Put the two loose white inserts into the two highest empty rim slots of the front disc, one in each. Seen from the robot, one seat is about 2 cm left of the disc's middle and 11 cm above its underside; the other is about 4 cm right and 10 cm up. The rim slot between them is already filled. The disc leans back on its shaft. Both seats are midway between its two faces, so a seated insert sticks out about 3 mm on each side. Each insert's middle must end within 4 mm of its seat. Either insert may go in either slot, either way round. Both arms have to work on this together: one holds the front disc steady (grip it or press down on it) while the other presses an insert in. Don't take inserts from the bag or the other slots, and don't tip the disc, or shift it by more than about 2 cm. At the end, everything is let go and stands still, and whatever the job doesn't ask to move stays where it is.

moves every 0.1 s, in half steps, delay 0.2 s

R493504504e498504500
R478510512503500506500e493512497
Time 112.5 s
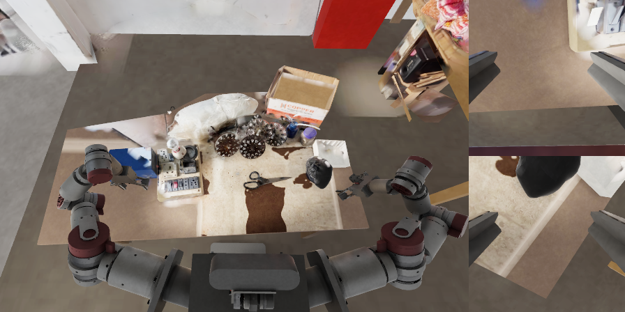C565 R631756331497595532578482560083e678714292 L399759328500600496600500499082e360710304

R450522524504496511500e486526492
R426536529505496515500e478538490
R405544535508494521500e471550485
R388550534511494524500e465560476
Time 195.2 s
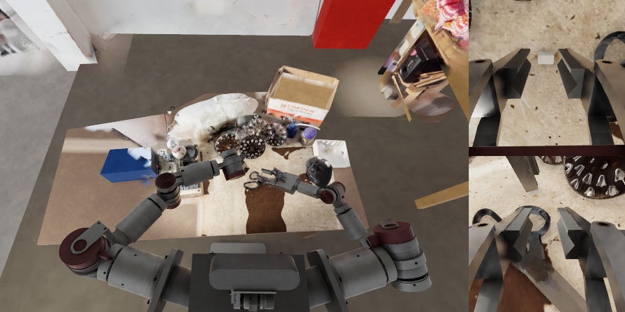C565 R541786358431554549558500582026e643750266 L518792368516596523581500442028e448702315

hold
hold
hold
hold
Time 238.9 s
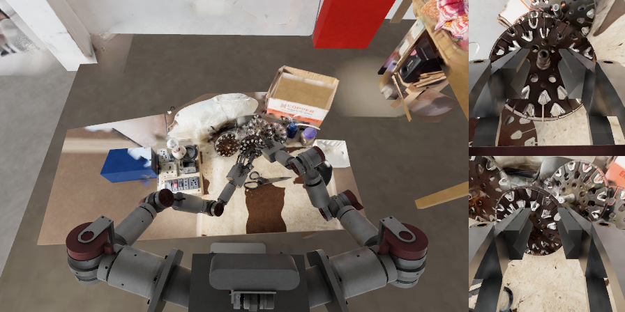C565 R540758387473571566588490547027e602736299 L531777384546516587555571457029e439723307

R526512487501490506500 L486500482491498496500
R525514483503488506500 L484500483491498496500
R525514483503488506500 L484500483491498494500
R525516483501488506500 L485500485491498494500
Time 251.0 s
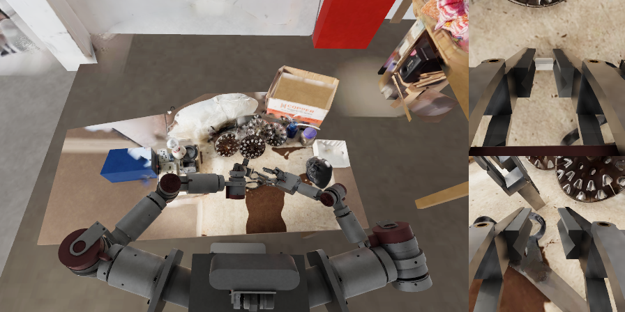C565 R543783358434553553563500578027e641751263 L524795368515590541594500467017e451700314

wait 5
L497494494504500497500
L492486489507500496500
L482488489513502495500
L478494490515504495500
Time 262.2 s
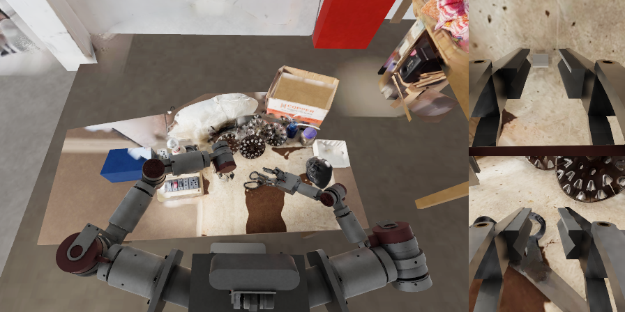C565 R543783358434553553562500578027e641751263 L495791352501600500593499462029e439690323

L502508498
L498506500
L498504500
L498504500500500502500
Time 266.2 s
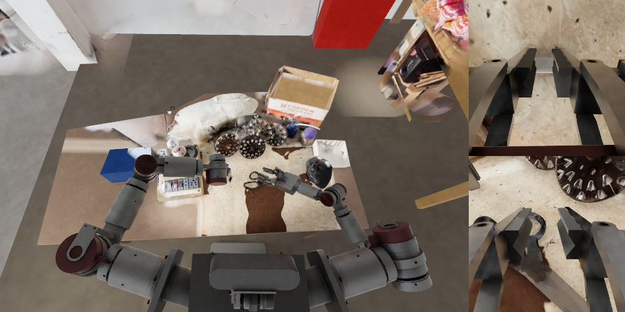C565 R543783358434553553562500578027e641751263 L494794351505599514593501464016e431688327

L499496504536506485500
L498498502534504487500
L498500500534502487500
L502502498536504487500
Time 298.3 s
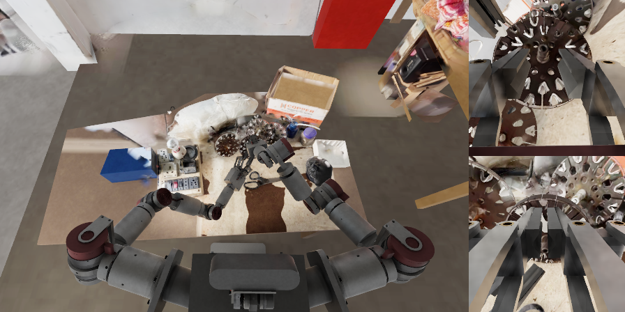C565 R529762392492577564596489525005e583722303 L529777381546516587556571457029e437724308

R497500505502498498500 L500502502
R497500505 L502500502
R497500505 L503498504
R497500505 L503498504
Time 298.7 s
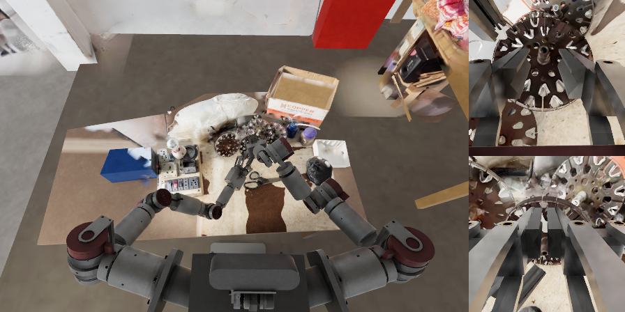C565 R528763393493577564596488526005e583721304 L529777382546516587556571457029e437724308

R499500504500498498500
hold
hold
hold
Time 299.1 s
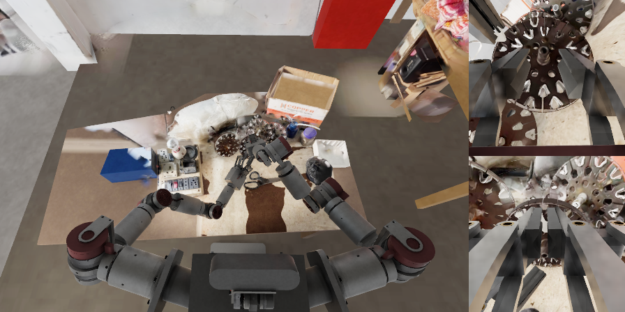C565 R528763394493577564596487526005e582720304 L529777382546516587556571457029e437724307

hold
R498500502500502502500 L503502506
R497500505 L504502509
R497502505499502504500 L506500509
R495500505 L505500507
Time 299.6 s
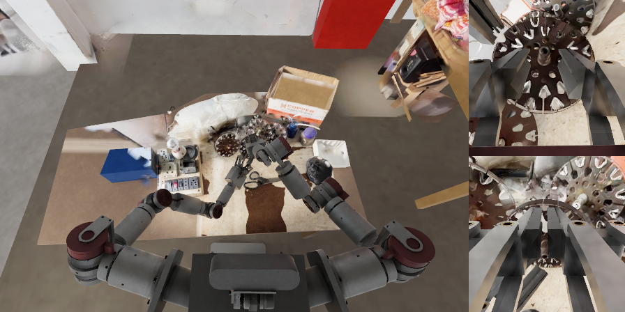C565 R528763394493577564596487526005e582720304 L530777383546516587556571457029e437724307

R497500505 L504500507
R496500503501502504500 L503502506
R496500503 L503502506
R498502502498502502500 L503500506
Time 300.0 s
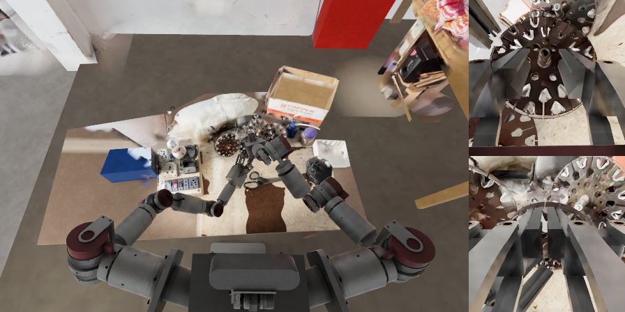C565 R527763395492577564596489525005e582720304 L531777385546516587556571457029e438724307

R498502502 L503500504
R498500502498502502500 L503502504
R498500502 L503502504
R498500502 L503500504500500500495
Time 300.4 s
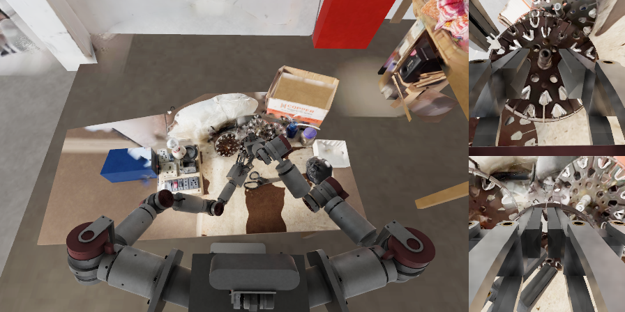C565 R527763395491577563597491524005e582719305 L531777386546516587556571457029e439724307

R498500502500502502500 L503500504500500500495
R498500502 L503500504500500500491
R498502502500502502500 L503500504500500500491
R498502502499502504500 L503502504500500500491
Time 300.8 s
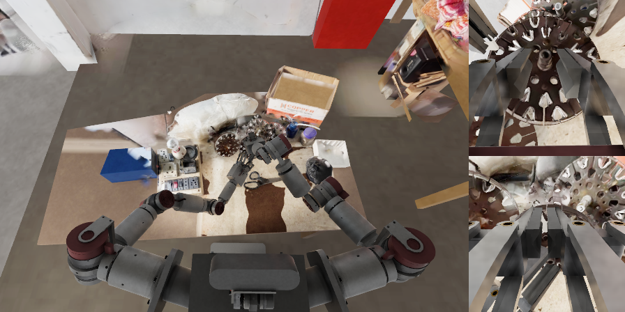C565 R527763396491577563597492524005e582719305 L532777387546516587556571457024e440724306

R496500503 L503502504500500500491
R499500504 L503500504500500500493
R498500502 L503500504500500500494
L500500502500500500495
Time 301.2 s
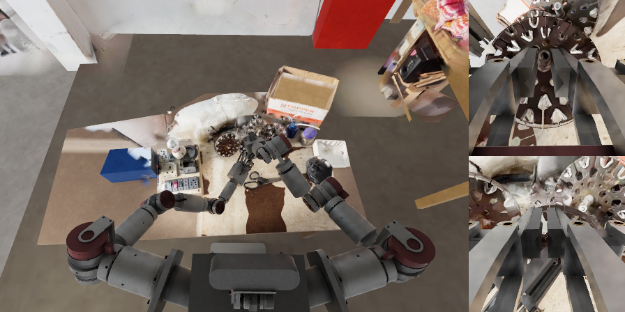C565 R526763396490577563597493523005e582719305 L532778387546516587556571457012e440724306

L500500500500500500495
L500500500500500500495
L500500500500500500506
R500502502
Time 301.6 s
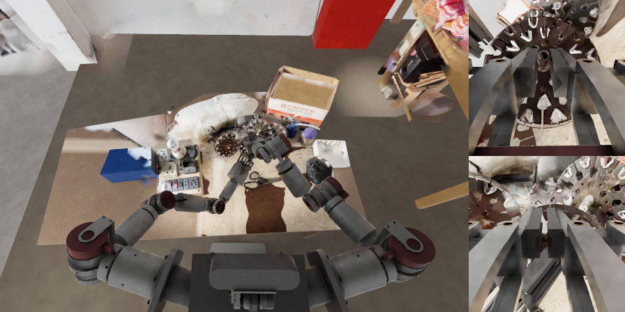C565 R526763396490577563597494523005e582719305 L532778388546516587556571457012e441724306

R503502504
R503502504
hold
R503502504
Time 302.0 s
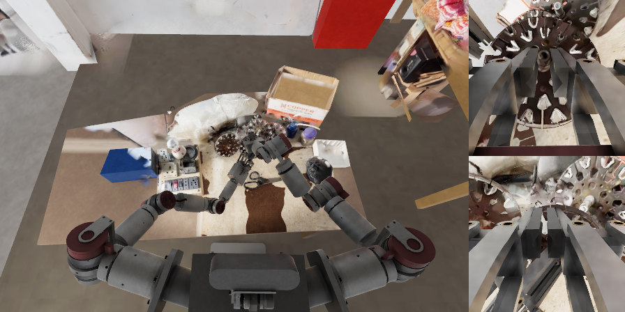C565 R526763396490577563597494523005e582719305 L532778388546516587556571457012e441724306

R503502504
R505504503498500500500
R502502502
hold
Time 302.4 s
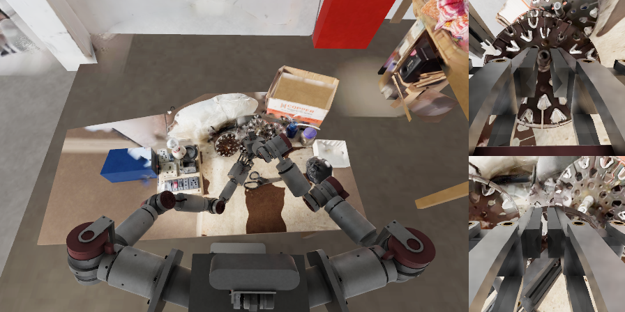C565 R526764397490577563597494523005e582719305 L532778388546516587556571457012e441724306

hold
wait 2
R500502502
R503504504
R502502502498500500500
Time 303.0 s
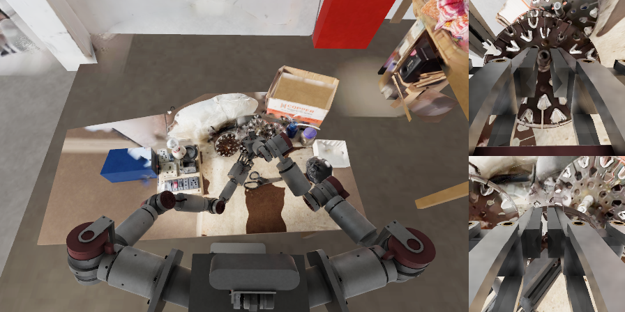C565 R526764397490578562597494523005e582719305 L532778388546516587556571457012e441724306

R502502502
R501502504
R501504506
R499502506
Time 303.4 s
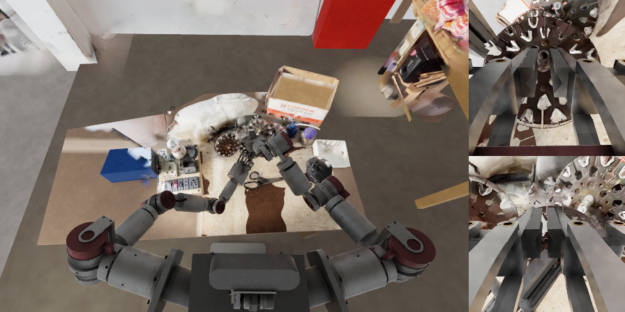C565 R527764397490578562597495523005e583718306 L532778388546516587556571457012e441724306

R499502506
R501502504
hold
hold
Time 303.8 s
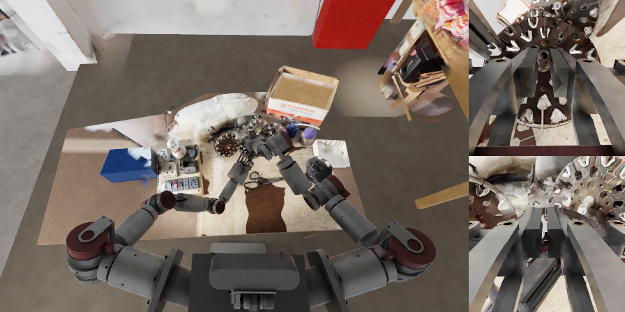C565 R527765398490578562597495523005e583718306 L532778388546516587556571457012e441724306

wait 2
R500500500500500500514
R500500500500500500512
R500500500500500500508
hold
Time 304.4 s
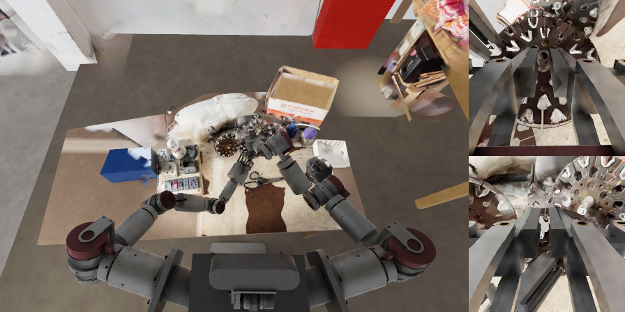C565 R527765399490578562597495523012e583718306 L532778388546516587556571457012e441724306

hold
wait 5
R502500498500500500495
R501500494500500500495
R502502491500500500494
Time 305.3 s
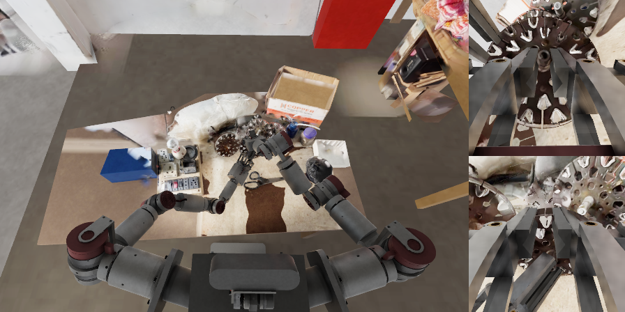C565 R527765399490578562597495523016e583718306 L532778388546516587556571457012e441724306

R502502491500500500495
R503504493500500500495
R501504496500500500495
R503506495
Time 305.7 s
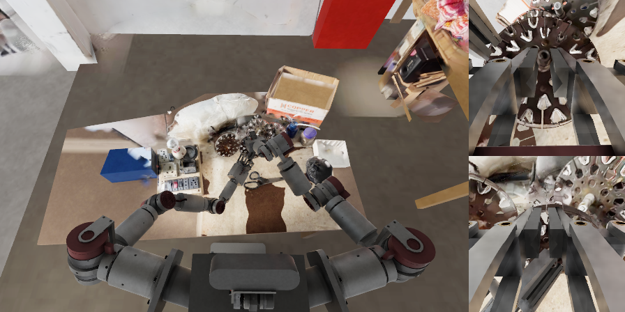C565 R527765397489578562597495523004e583719305 L532778388546516587556571457012e441724306

R501506496
R502504498
R502504498
R502504498
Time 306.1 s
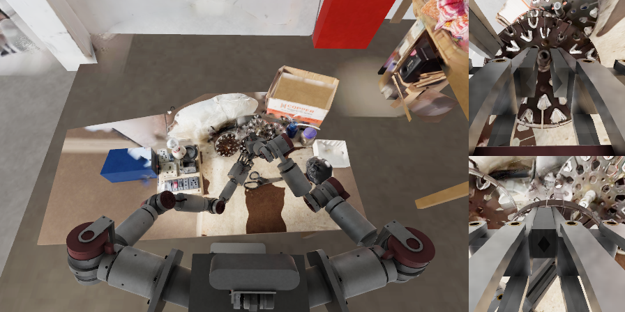C565 R527766396489578561597495523000e583720305 L532778388546516587556571457012e441724306

R503506495
R502504498
R502504500
R500502502
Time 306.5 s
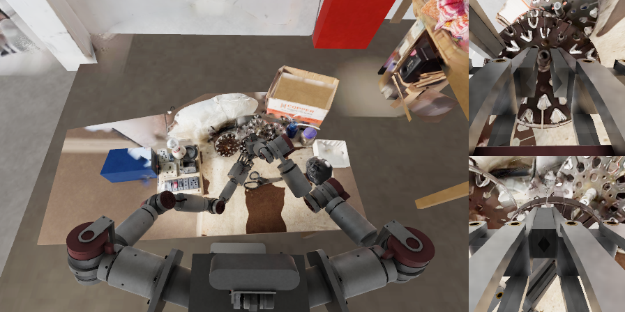C565 R527767396489578561597495523000e584721305 L532778388546516587556571457012e441724306

R501502504
R501502504
hold
hold
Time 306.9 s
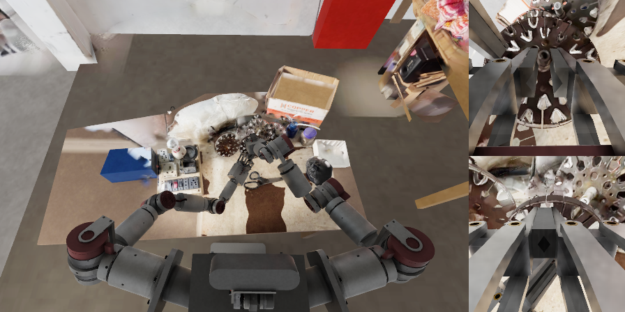C565 R527768396489578561597495523000e584721304 L532778388546516587556571457012e441724306

hold
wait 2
R500492492500500500524 L500500500500500500523
R499484484500500500524 L500500500500500500523
R499482482500498500519 L500500500500500500516
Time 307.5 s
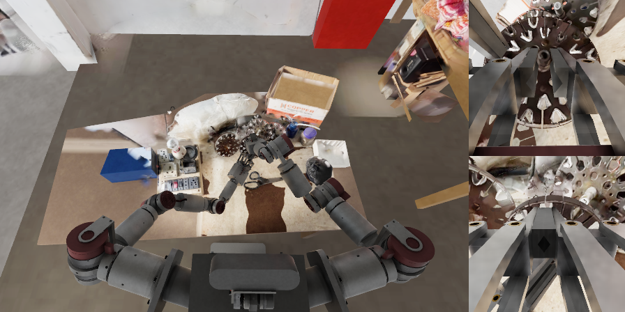C565 R528767396489578561597495523003e584721304 L532778388546516587556571457015e441724306

R499480482
R501478484
R501478485
R502480487
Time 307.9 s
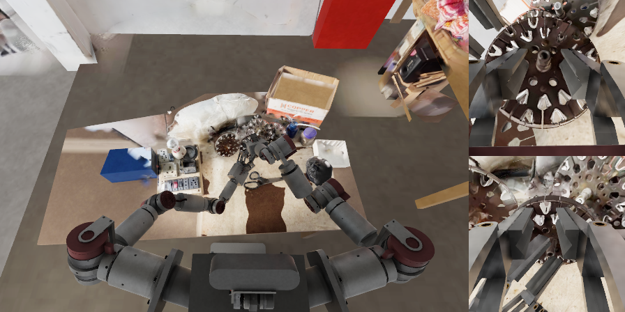C565 R528763393489578562597495523024e584721304 L532778388546516587556571457034e441724306

R502480489
R500486492
R501490494 L496500493
R501490494 L495500487
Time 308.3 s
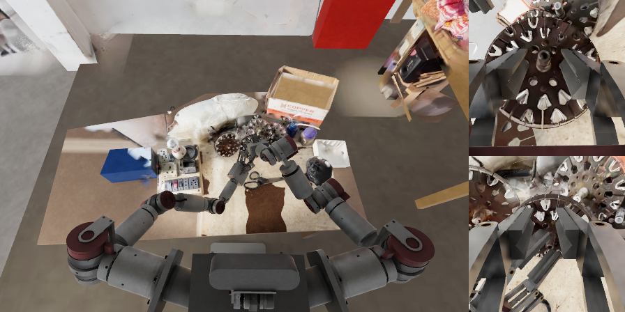C565 R529760391489578561597495524024e584721304 L532778388546516587556571457034e441724306

R501490494 L493500487
R499490494 L492500489
R499492496 L492500489
R499492496 L494502491
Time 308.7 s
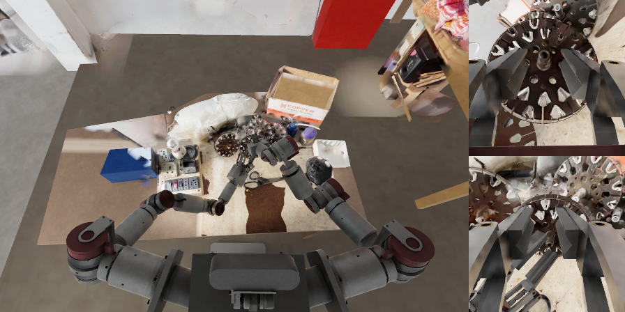C565 R529758389489578561597495524024e583721304 L531777385546516587556571458034e439724306

R501492496 L494502491
R499494496 L496500493
L497500494
L497500494
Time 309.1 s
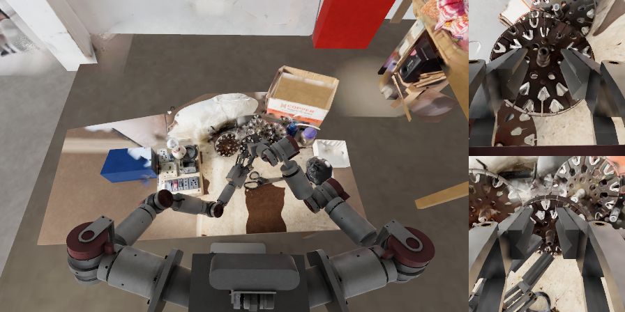C565 R529756389489578561597495524024e583721304 L530777384546516587556571458034e438724307

L497502494
L497502494
L496500493
L497500494
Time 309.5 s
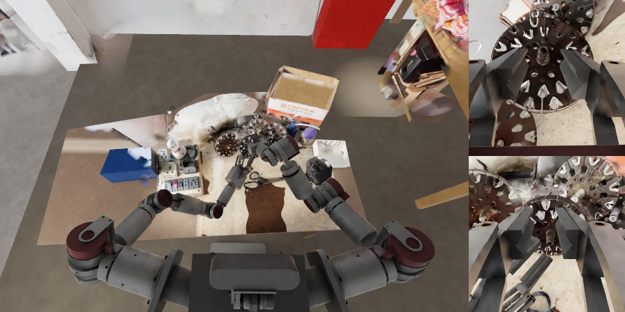C565 R529756388489578561597495524024e583721304 L530777383546516587556571458034e438725307

L497500496
L497500496
L497502494
L497502496
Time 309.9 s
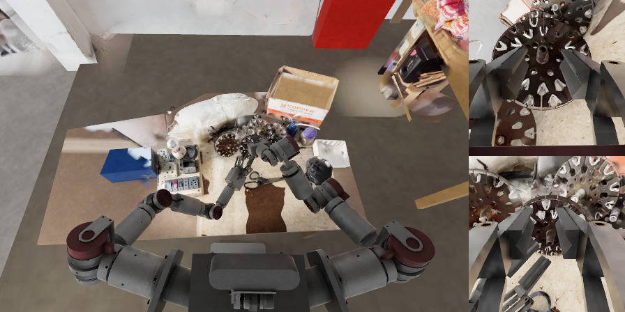C565 R529756388489578561597495524024e583721304 L529777382546516587556571458034e437725307

L497500496
L497500496
L497500494
L497500494
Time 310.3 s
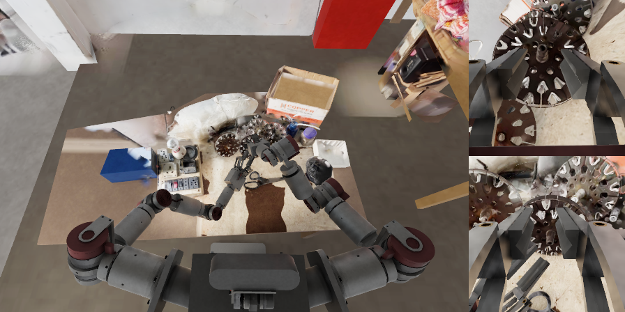C565 R529756388489578561597495524024e583721304 L529777381546516587556571458034e437725307

L497500496
L500502498
Le493508495
Le493508495
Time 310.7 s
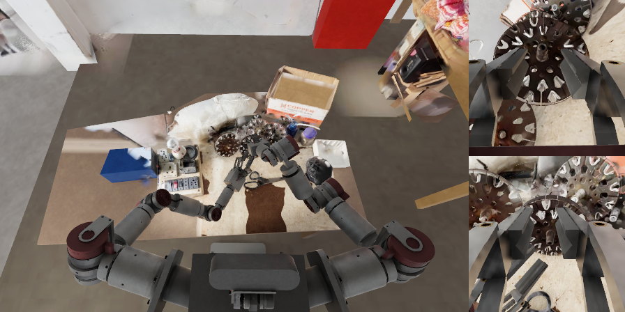C565 R529756388489578561597495524024e583721304 L528777380546516587556571457034e436725307

hold
hold
hold
hold
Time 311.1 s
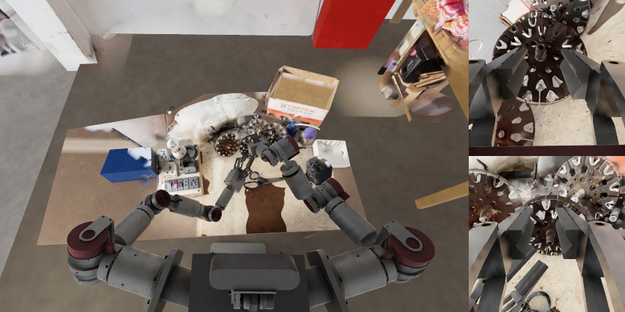C565 R529756388489578561597495524024e583721304 L528777379546516587556571457034e436726307

hold
hold
hold
hold
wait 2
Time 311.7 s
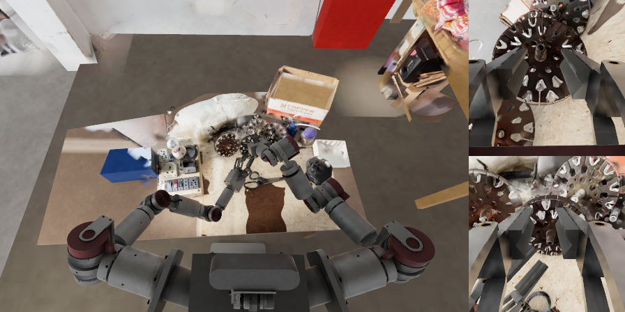C565 R529756388489578561597495524024e583721304 L528777379546516587556571457034e435726307

hold
hold
hold
hold
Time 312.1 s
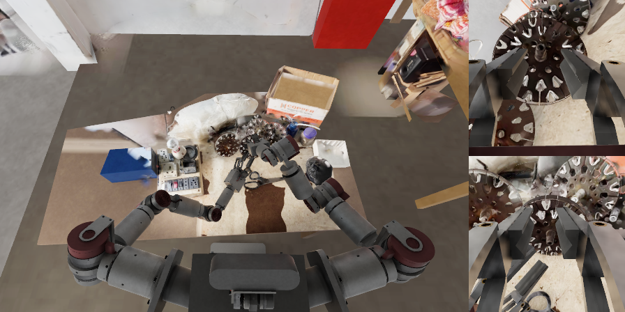C565 R529756388489578561597495524024e583721304 L528777379546516587556571457034e435726307

done
